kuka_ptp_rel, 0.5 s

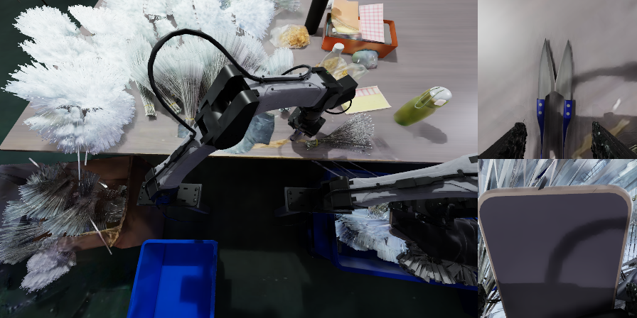R joints -93 114 63 -40 0 -70, -19 -570 -43, 0 3 -100, -40 -92 -3, 94. L joints -63 141 124 -61 -7 -27, 256 -211 29, 20 -12 -97, -59 -81 -2, 46. Camera -87 0 553, 38 3 -92, 4 -100 -2

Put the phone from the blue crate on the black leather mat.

R: PTP_REL {A1 -0.05, A2 0.98, A3 -0.44, A4 1.33, A5 0.02, A6 -0.09}
L: PTP_REL {A1 -0.01, A2 0.17, A3 -1.30, A4 1.50, A5 -0.02, A6 -0.02}
L: GRIP(45.9)
